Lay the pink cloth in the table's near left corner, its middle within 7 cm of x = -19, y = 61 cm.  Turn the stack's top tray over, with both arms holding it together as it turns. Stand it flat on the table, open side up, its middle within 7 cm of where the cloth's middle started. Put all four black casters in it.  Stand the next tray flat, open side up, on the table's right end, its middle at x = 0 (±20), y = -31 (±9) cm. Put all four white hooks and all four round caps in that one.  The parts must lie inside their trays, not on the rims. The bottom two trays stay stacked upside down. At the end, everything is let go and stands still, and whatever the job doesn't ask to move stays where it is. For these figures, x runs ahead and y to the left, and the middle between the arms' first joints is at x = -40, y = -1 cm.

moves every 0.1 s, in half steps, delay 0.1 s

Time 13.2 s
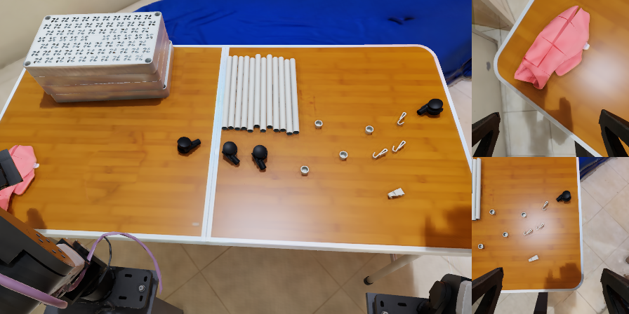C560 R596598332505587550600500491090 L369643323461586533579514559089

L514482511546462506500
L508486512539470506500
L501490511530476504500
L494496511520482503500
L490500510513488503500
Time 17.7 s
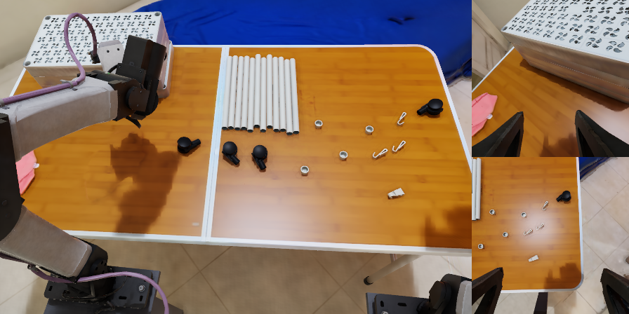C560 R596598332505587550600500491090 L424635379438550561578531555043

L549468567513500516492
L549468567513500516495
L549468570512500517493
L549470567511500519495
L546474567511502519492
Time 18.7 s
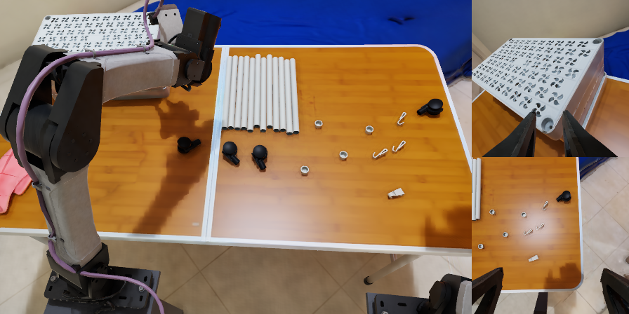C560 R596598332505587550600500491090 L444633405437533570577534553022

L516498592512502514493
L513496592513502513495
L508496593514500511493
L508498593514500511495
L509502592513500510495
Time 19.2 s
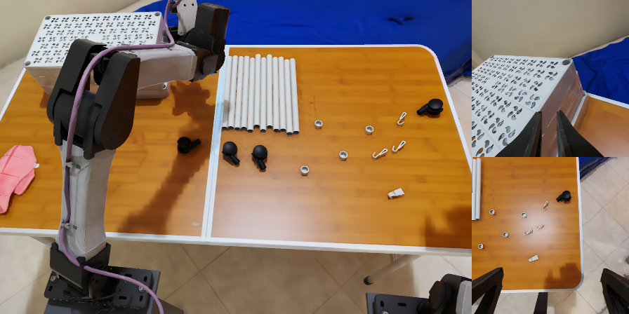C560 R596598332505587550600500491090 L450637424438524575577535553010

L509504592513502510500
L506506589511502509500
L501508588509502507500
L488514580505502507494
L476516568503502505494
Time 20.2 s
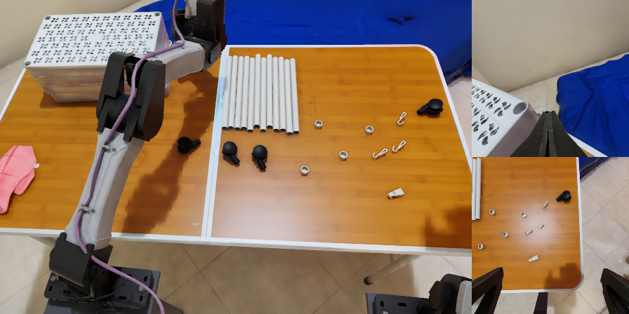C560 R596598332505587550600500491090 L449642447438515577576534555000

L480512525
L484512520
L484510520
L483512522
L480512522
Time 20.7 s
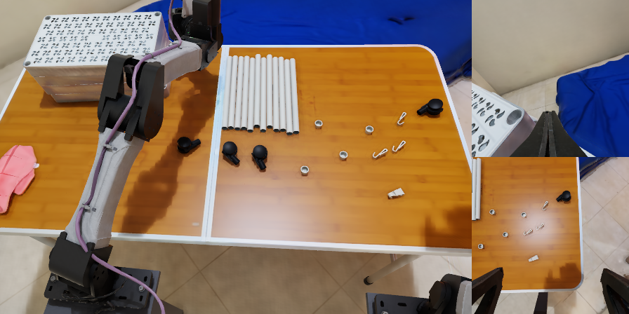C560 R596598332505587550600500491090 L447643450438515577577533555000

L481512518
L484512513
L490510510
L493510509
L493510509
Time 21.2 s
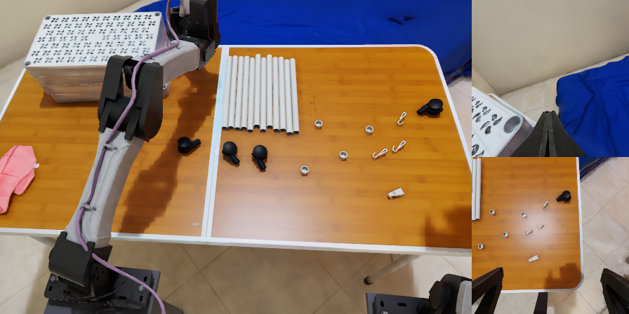C560 R596598332505587550600500491090 L445643451438515577577533555000

L493510509
L494510508
L493506505
L496502502
hold
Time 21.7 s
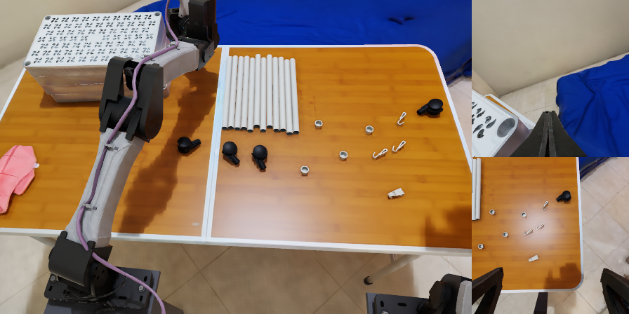C560 R596598332505587550600500491090 L444645452438515577577535554000

hold
hold
L501498498500500500517
L501498498500500500517
L501498498500500500513
hold
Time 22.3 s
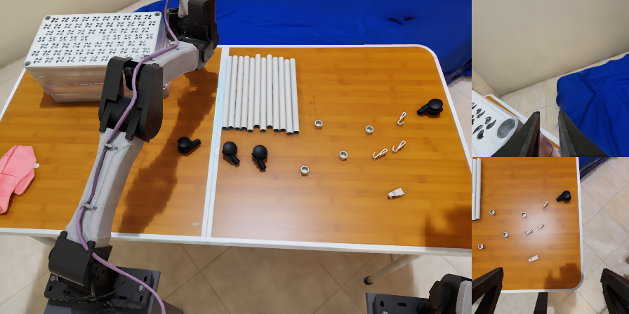C560 R596598332505587550600500491090 L444645452438515577576535554016

hold
hold
L500498500500500500518
L500498500500500500518
L500498500500500500510
hold
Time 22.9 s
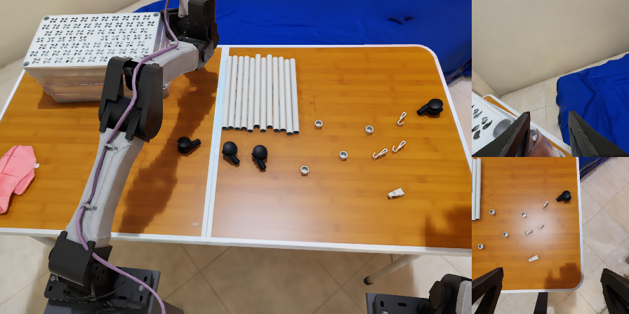C560 R596598332505587550600500491090 L444645452439515578577535554034

hold
hold
L500498500500500500515
L500498500500500500515
L500498500500500500508
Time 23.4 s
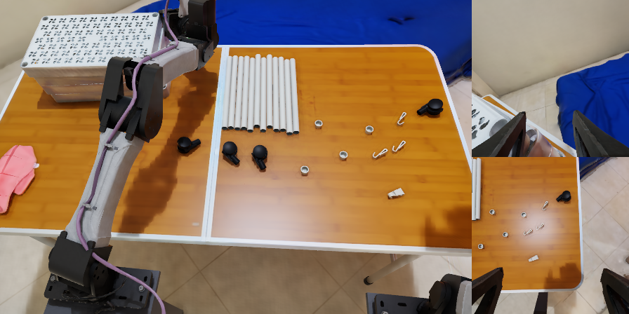C560 R596598332505587550600500491090 L445645452439515578577535554049

hold
hold
hold
R496500502503496500500 L498498499500500500509
R490500503506490499500 L498498499500500500509
R479500507513478500500 L498498499500500500505
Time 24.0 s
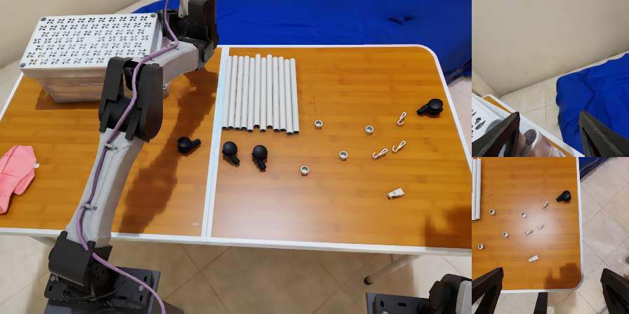C560 R596598332505586550600500491090 L445645452439515578577535554057

R467498509520468501500
R458494515528458500500 L512484482
R454490519532452498500 L525470466
R451486523535450497500 L536452452
R450486527537448496500 L544422448510498497500
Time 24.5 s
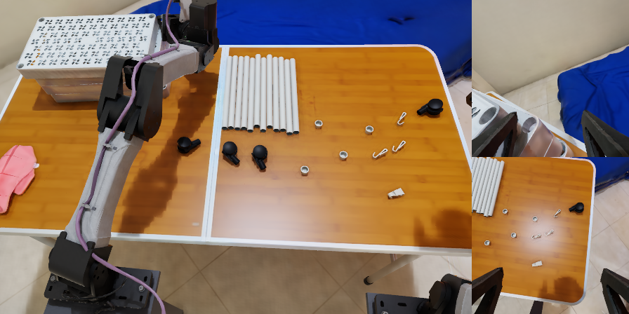C560 R589599333493580560599499513090 L446648448439518577576540551057

R450486527538450494500 L537414460510500497500
R452484525538450494500 L525420472508504499500
R452482525541450494500 L518424474501510506500
R450480524542448492500 L519428469490516515500
R450482521542448492500 L521424461485524522500
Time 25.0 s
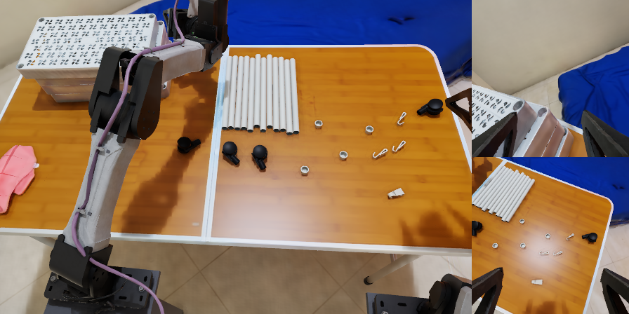C560 R582600336479569569593492536090 L452638442441517578576543548057

R450480521543450491500 L521416455486530524500
R451478520543450491495 L514426444487534526500
R449478518544450489495 L506438441489536527500
R451478517546450491500 L497456436492536529505
R449480516546452491500 L492462437493538531505
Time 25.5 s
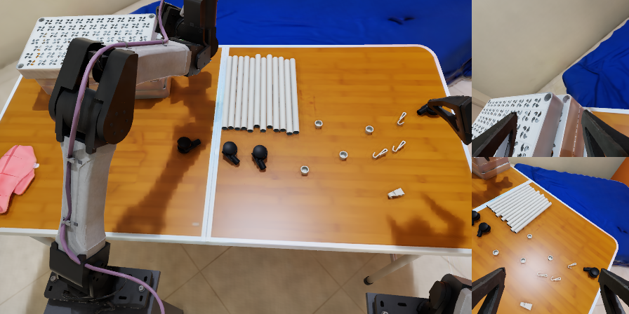C560 R575599339461554575578476558086 L451631428452521585572564525059

R448478514546452491500 L492462437496538530500
R446476513547452489500 L487454439499538530500
R444476512548452487500 L483448441503536531500
R446478510548452487500 L482448439505536532500
R447478509548452487500 L483454438507536533500
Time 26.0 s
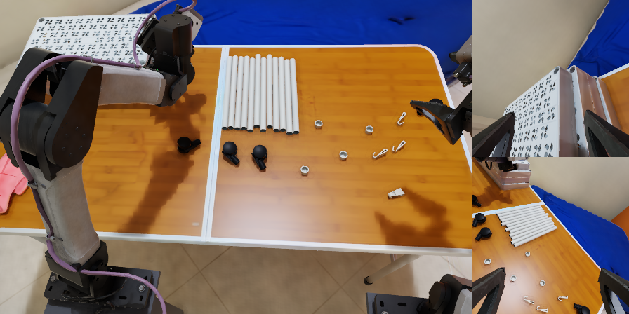C560 R567599342445539574560457567086 L446630412466522591559581503062

R450480508550454489500 L486456438507538536500
R450486508547454489500 L485458439508538537505
R450488508547456489500 L483458441510538539505
R450486508547456489495 L473462453513536538500
R452486505549456490495 L467468464513538538500
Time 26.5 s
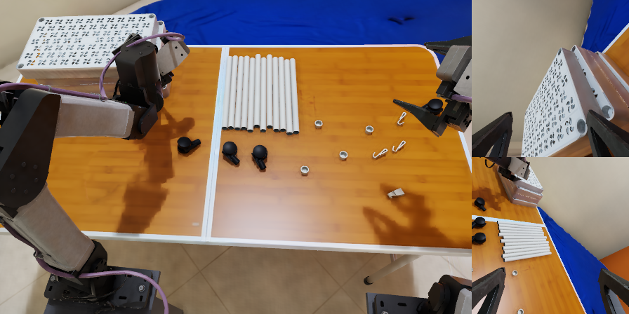C560 R559597344430525567540435565084 L438629398479519596537592490066

R452488505549458490500 L457476476513538541500
R453490504549458490500 L455480482515538542500
R452490503550460489500 L459480488518538542500
R453490501550460489500 L466476488519540541500
R454492499550460489500 L483472492519536533500
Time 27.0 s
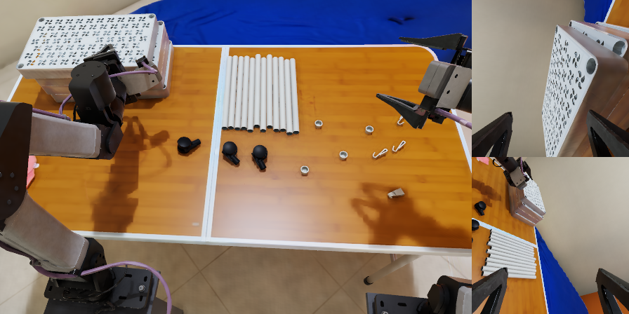C560 R551596347417513555521417552081 L423632393490516598512598485066

R457494499549460490500 L498472493517532527500
R457496499549462490500 L515476497515524517500
R457494499550462492500 L520482498511518509500
R458492498550464492500 L517486498509512505500
R463490498547468492500 L511490499507510501500
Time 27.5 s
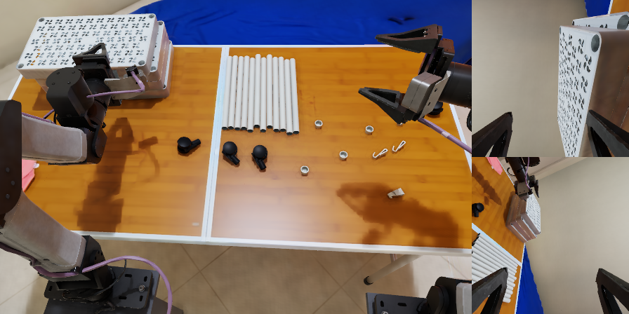C560 R544597348409506540508406533081 L422629393499511599500599489066

R470488496539474493500 L508492496507508501500
R474484497535476495500 L507492498506506499500
R477482500534478496500 L504494498
R479488501531478497500 L503498500
R482490501525482497500
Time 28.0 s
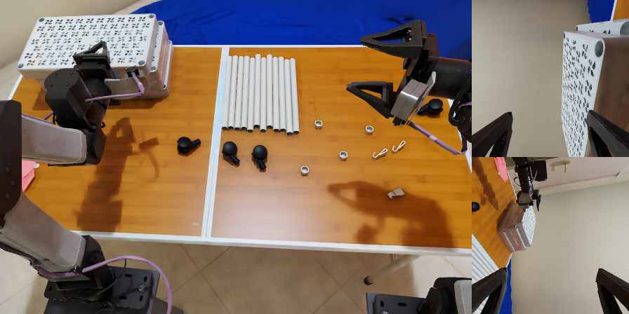C560 R540597349404502528502401513081 L423628392502508600499600492066

R482490501522484497495
R483490499521486496495 L500504500
R487492500515488497500 L499504502
R492494501508492499500 L499504502
R494498501503494500500
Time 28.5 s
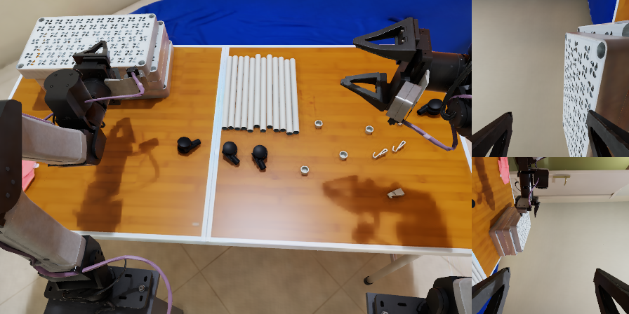C560 R537595349402500520499400500077 L423628392503507600499600493066

R495502503
R494502501
R496500502
hold
hold
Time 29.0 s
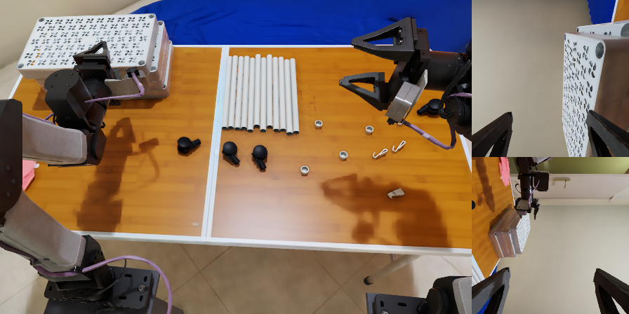C560 R537595349402500518499400499077 L423628392503508600499600492066

hold
hold
hold
L500518503
L502534507
L504558508500498500500
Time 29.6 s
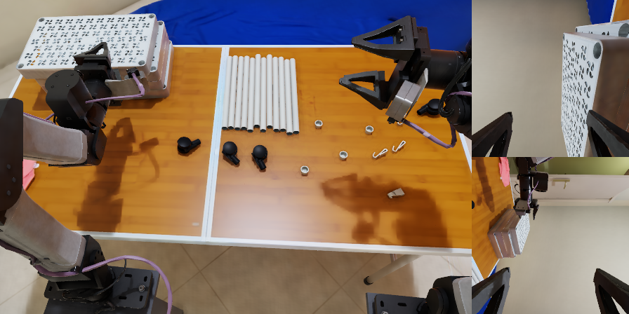C560 R537595349402500518499400499077 L423630393503509600499600491066

L504564508
L506558512510498500500
L509546517514498498500
L512516530516500500500
L511488544516500500500
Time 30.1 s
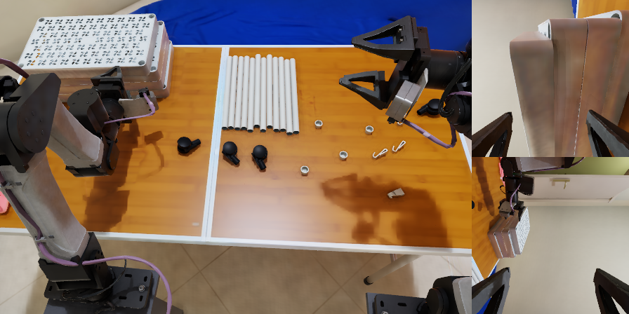C560 R537595349402500518499400499077 L423652395501517599499599483066

L507464549516500500500
L505466545513500500500
L503478522508500499500
L498488506
L499504492501500498488
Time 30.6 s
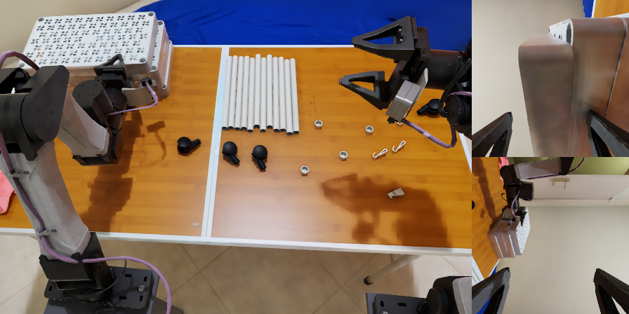C560 R537595349402500518499400499077 L423646402501509600499600491066

L500512487501500498488
L503510487503500500485
L502504491506500499491
L502494494508500499490
L502496494506500499494
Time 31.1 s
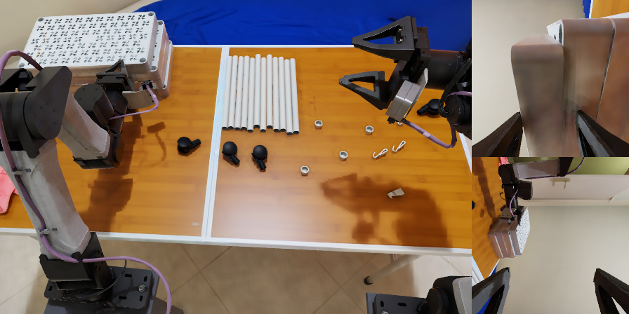C560 R537595349402500518499400499077 L423647401501507600499600493044

L502498494503500500460
L502502494500500500460
L502510494497500500466
L502508494498500499466
L502508494498500499466
L501492496
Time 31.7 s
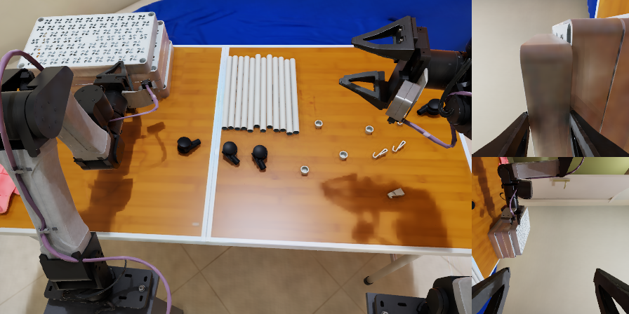C560 R537595349402500518500400500077 L423646401501505600499600495034

L500474497500500500490
L498444496503500500490
L499412494507500501490
L501402498510500500490
L502396501514500501490
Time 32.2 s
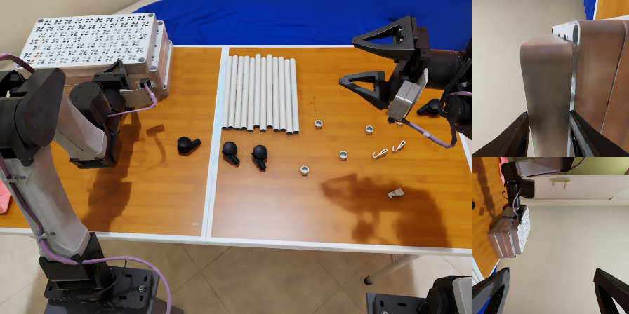C560 R537595349402500518500400500077 L423643399501510600501600490034

L502410504519500502490
L501420506520500503490
L499426507522500505490
L498422509525500504490
L498420509526500506490
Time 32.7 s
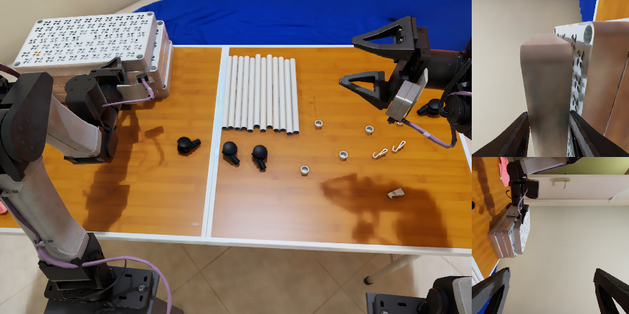C560 R537595349402500518500400500077 L423641399501513599502599487034

L501420508526500506490
L501424508525500504490
L499432507522500505490
L498448509517500504490
L499470504512500504490
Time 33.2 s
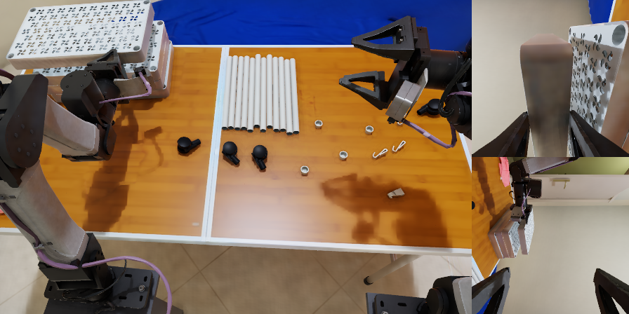C560 R537595349402500518500400500077 L423633400501504600501600496034

L502490501505500504490
hold
L500506500
L498506499
L500506500
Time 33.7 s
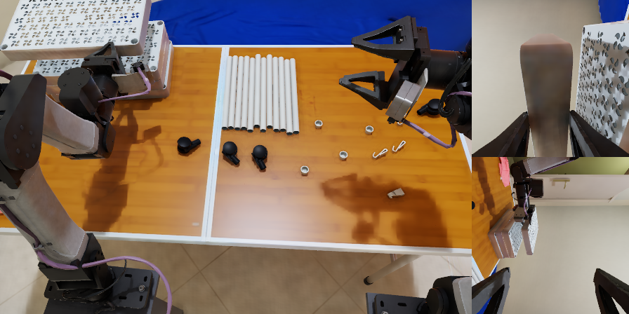C560 R537595349402500518500400500077 L423631400501501600499600499034

L500506500
L500506500
L498506499
L500506500
L500506500
L500506500
L503516493497504500490
L506524487496508499490
L510542478493512499490
L512558469493514499490
L507574472493512499490
L499588479493508502490
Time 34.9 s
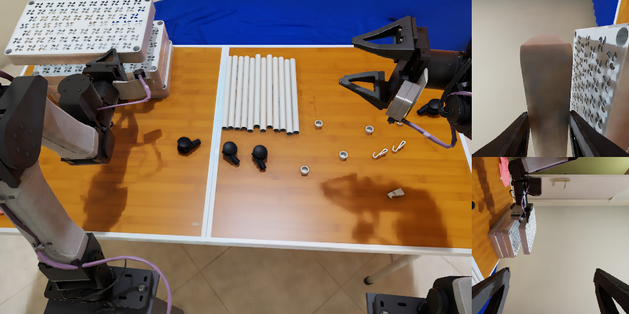C560 R537595349402500518500400500077 L424635397505503600499600497034

L498574486496506502490
L500548490
L503516493506504499532
L503510493504504501532
L503510493503504500528
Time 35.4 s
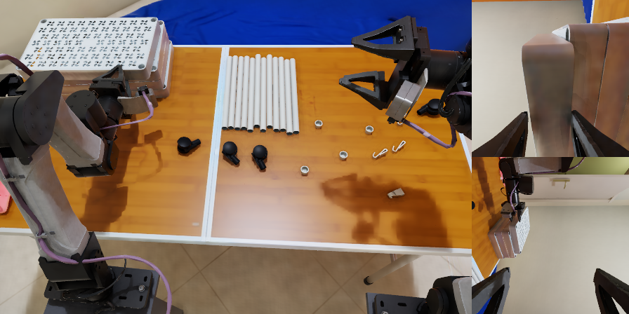C560 R537595349402500518500400500077 L423644396506505600498600495051

L503528493494504498500
L501534493491502495500
L501536493491502495500
L501532493491502495500
L491526505491500495500
